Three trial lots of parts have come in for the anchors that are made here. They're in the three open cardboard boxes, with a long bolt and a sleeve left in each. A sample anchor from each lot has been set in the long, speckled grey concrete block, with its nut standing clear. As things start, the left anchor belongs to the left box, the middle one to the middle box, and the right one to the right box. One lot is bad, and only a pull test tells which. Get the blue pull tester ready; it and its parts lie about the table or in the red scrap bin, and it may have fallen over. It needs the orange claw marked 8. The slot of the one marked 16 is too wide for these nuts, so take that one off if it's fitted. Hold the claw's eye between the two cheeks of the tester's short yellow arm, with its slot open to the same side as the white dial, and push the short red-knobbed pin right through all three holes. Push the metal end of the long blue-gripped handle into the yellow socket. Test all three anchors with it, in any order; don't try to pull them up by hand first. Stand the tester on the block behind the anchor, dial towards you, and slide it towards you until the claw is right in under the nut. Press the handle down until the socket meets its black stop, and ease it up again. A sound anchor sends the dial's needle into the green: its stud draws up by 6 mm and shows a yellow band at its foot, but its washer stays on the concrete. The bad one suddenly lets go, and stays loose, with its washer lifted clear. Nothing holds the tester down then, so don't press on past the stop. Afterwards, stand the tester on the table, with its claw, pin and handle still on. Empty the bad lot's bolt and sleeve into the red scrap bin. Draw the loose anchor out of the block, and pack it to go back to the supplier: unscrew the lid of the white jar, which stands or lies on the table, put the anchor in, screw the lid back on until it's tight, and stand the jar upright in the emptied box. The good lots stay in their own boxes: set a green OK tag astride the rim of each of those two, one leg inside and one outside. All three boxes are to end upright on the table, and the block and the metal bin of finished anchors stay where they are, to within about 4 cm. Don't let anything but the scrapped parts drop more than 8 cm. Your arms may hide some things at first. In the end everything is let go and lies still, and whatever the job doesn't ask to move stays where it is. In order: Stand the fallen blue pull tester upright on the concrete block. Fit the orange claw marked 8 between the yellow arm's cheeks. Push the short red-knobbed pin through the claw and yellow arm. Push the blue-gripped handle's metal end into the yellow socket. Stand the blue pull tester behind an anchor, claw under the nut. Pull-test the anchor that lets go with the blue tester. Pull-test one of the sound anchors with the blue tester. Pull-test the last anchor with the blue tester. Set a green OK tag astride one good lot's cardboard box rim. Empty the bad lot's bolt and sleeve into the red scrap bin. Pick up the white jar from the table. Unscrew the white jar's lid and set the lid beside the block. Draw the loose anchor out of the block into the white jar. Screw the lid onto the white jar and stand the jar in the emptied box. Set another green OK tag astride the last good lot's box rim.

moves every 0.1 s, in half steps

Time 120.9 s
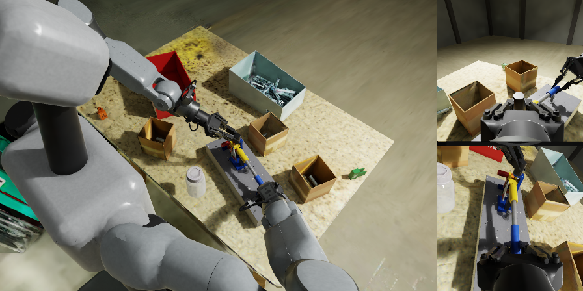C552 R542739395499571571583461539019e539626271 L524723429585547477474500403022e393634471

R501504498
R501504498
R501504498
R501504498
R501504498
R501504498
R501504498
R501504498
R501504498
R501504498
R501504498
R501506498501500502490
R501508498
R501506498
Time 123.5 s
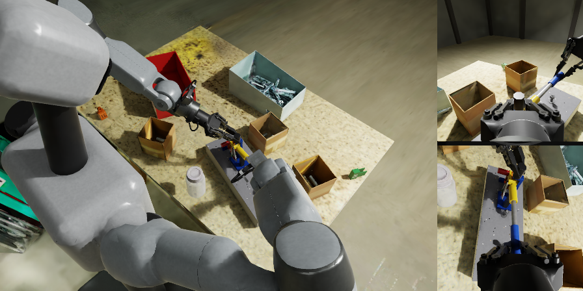C552 R542726395511586550578462549019e535609280 L524723429585547477474500403022e393634471

R500478500484500491490
R499478502484498491490
R499476504484500491490e469434562
R498474506482500489490e460424570
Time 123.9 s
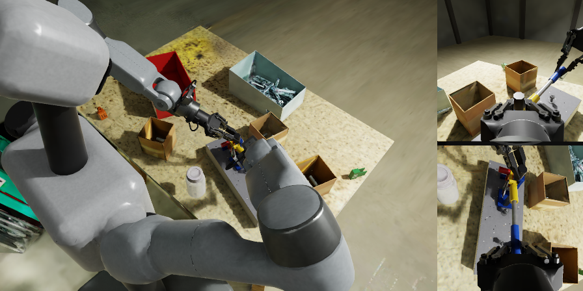C552 R541722396516590540577463553019e531599289 L524723429585547477474500403022e393634471

R501476504484498489490
R500474506486498490490
R498474508484500489490e448438569
R496470514484498489490e432428583
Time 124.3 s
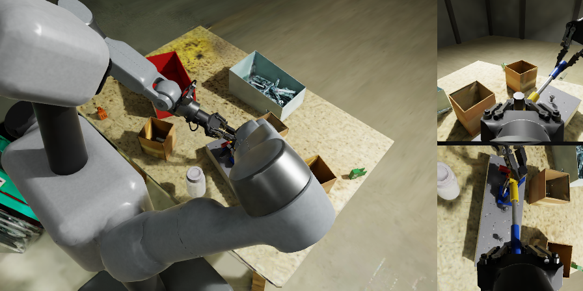C552 R540717396521593530574464556019e523589300 L524723429585547477474500403022e393634471

R499474512484496489490
R497474512486498490490
R496474514484500489490e431456570
R493472517484500491490e421454578
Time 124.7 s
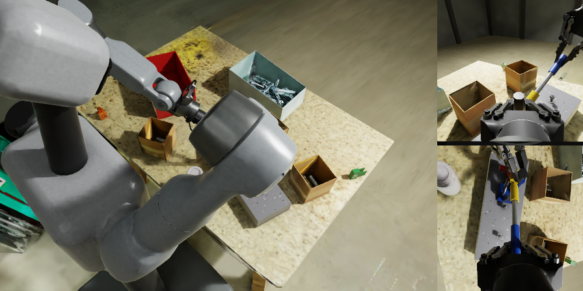C552 R539713398527594520572467560019e512580312 L524723429585547477474500403022e393634471

R496474515486498490490
R505478514489498493514 L505496504
R511480513493498496513 L512494508
R520486518499500498511 L522492512
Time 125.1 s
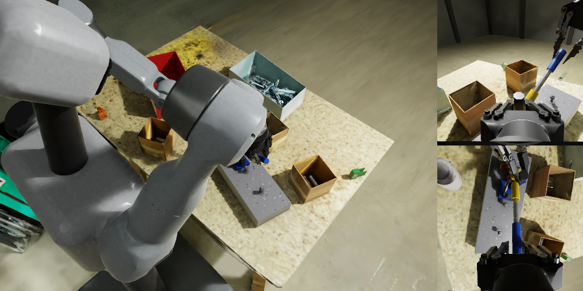C552 R540710400530595513571469564030e504577320 L525723429585548477474499404022e394634471

R527490524500502500500e497502520 L529492516
R529494522e500504523 L531492517
R528494520 L525492513
R524492517501502502500 L524488511
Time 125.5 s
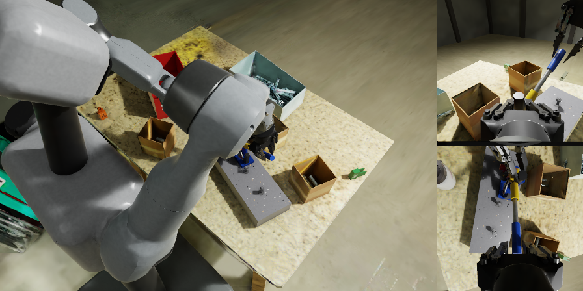C552 R544709402529595512572470563031e505577323 L529723432585548477474500403022e397634471

R526488519 L528484512
R528486520499504502500 L528482512
R523492506 L527482499
R526494497499504502500 L526482486
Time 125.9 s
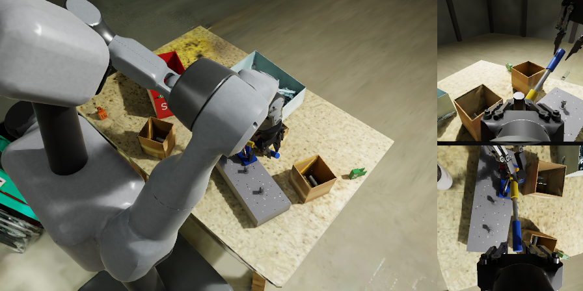C552 R548708403527596510573473562031e506578324 L533723433584549478474500403022e400634470

R523496485501504504500 L526482474500504494490
R523496485501504504500 L524484471
R520494481 L524484471
R521492483501502502500 L525482469
